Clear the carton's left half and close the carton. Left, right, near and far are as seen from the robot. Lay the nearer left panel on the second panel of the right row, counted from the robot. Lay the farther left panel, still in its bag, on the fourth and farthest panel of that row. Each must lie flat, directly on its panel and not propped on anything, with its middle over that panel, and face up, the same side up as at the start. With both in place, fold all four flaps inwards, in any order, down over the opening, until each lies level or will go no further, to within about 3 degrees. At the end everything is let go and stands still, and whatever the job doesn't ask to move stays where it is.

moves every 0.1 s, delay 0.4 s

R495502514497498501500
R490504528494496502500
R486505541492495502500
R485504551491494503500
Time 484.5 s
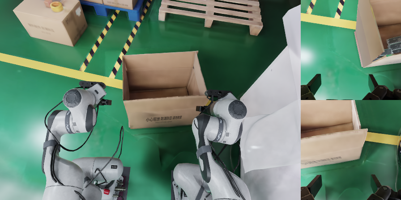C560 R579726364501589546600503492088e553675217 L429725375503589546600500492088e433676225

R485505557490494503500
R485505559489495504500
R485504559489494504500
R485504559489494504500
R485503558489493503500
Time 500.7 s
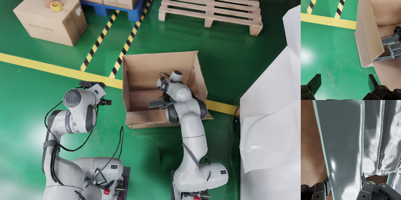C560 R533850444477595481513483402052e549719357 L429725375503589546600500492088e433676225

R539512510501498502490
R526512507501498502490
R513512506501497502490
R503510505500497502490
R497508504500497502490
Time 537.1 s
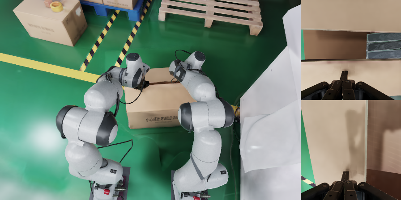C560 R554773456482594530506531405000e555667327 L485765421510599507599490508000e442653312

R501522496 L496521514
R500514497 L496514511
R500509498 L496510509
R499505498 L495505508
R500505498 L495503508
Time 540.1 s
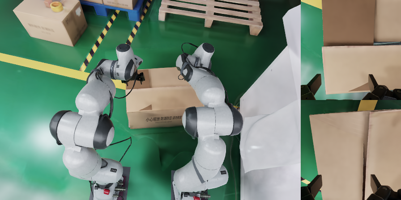C560 R561755450484595526507527404088e558660318 L474750423510599508599490507088e440651306

hold
hold
hold
hold
hold
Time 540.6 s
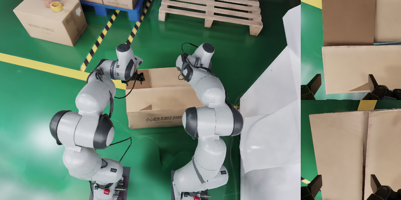C560 R561755449484595525507527404088e558660317 L474750423510599508599490507088e440651306

hold
hold
hold
hold
hold
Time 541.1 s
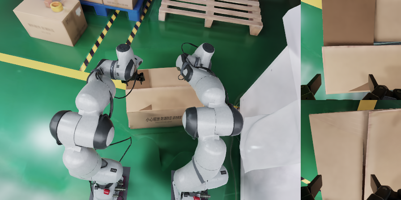C560 R561755449484595525507527404088e558660317 L474750423510599508599490507088e440651306

hold
hold
hold
hold
hold
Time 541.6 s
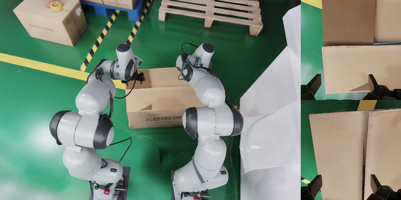C560 R561755449484595525507527404088e558660317 L474750423510599508599490507088e440651306

done
